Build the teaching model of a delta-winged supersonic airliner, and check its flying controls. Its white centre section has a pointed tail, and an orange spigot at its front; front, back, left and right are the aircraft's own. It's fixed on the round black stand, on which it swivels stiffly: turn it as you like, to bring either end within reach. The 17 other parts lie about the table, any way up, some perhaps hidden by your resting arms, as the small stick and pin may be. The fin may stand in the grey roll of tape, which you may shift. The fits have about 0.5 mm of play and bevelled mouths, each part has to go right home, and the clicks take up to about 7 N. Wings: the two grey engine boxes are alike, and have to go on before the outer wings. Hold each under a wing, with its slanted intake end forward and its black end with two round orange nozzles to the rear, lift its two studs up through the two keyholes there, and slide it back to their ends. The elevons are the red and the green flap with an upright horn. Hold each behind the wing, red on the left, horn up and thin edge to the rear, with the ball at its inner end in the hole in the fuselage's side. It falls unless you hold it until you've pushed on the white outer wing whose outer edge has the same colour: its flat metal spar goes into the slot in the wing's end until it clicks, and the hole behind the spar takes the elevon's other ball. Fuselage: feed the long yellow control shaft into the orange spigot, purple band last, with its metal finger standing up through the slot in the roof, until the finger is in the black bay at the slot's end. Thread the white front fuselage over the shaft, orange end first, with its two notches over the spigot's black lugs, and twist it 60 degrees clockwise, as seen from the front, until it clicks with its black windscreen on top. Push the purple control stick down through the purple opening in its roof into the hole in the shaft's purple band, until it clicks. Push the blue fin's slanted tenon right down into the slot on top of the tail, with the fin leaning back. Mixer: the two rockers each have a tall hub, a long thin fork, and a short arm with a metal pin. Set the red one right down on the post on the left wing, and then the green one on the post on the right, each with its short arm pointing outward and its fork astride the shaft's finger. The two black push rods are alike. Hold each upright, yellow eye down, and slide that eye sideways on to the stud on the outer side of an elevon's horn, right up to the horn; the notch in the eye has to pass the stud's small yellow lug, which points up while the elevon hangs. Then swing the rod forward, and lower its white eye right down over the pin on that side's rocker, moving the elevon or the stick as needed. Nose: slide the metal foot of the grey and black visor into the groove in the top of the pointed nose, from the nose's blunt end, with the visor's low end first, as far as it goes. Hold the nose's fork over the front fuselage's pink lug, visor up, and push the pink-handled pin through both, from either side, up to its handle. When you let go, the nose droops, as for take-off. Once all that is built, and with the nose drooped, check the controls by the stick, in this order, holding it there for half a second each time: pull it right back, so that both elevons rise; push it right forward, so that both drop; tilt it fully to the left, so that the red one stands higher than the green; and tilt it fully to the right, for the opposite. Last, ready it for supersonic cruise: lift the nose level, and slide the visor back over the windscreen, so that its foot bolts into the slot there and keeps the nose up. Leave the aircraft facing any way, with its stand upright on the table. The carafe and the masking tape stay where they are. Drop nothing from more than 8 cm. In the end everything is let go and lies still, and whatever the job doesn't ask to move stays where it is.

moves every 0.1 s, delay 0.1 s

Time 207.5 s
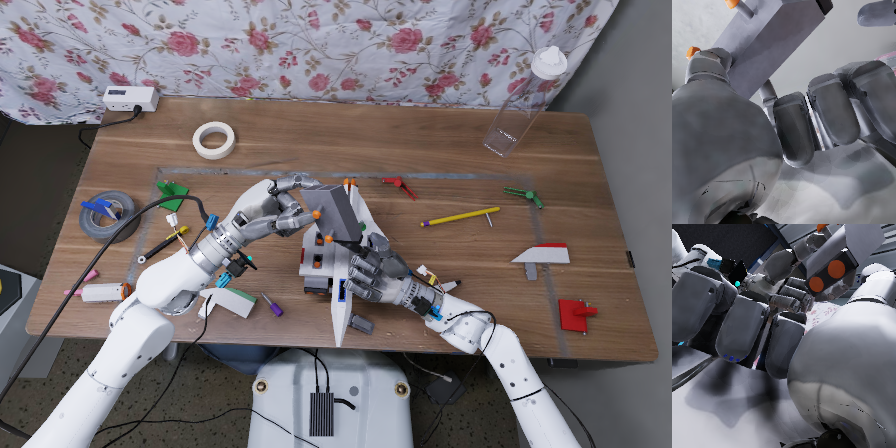C565 R508655313455411503586456476066e594677211 L493635320592476470535523591033e394668218

R493481499500501501500
R493484500
R495488500
R498494500500500500460
R500497500500500500460
